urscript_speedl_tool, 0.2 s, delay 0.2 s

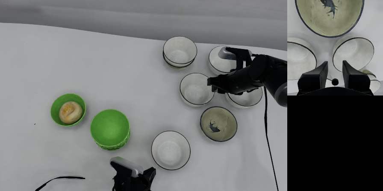R 239 645 312, -18 95 25, -98 -18 0, 27. L 26 696 68, 57 57 59, -82 42 39, 0. Camera 751, 0 91 41, 100 0 0

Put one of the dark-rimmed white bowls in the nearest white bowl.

speedl(in_tool([-0.022, -0.002, 0.021, -0.01, 0.04, 0.09]), a=5) # right
rq_move(183) # right
speedl(in_tool([0.000, 0.000, 0.000, 0.00, 0.00, 0.00]), a=5) # left
rq_move(255) # left
